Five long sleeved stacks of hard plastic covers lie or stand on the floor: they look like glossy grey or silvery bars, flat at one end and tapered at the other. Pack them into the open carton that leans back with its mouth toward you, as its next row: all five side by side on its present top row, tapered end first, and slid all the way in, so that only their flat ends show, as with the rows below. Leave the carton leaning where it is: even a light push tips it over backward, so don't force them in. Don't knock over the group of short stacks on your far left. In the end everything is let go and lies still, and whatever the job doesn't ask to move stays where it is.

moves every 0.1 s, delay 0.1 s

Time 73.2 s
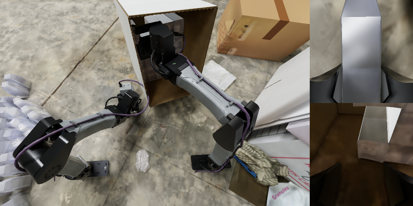C568 R483600360461522589507597479076 L471682315500571571599491509050

R511500477498499499511 L497471496507499494490
R517496464499498499507 L492459489509498491490
R522483454 L487449485512496488490
R523467452503498503500 L486449484512494488490
R522463451505498505500 L490453483511494488490
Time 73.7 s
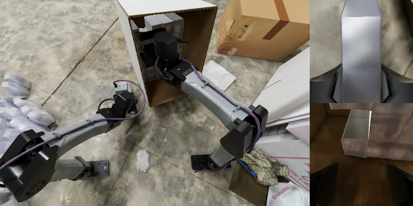C568 R488604354462527588511596475086 L469672312504566575598484508050

R521473451504499505500 L493457480510494488490
R521484454502499504500 L495459478510494488490
R522487456502500504500 L496457478510493488490
R525485457503501505500 L496456480511493488490
R526484457503502506500 L496458481510492488490
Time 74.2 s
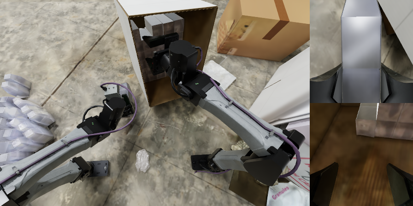C568 R496597338459523588507597478086 L471656304513556582595469506050

R527482457503503506500 L496458481510492488490
R527483458503503506500 L497458481510492488490
R528487459503503506500 L498456483511492487490
R529491459502503505500 L499452484512492486490
R529494459502503505500 L500447486512492485490
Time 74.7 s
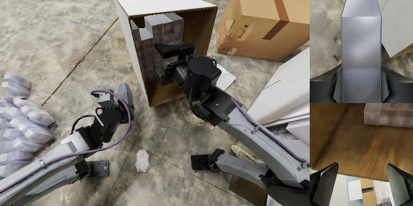C568 R505590324459516590500598482086 L474643295519547586591458502050

R528495460501503505500 L500444488513492485490
R529498460500503504500 L502440489513492483490
R530501461500504503500 L503440489513492483490
R530506462498504502500 L503442489512492483490
R530509463498504501500 L504442491512493483490
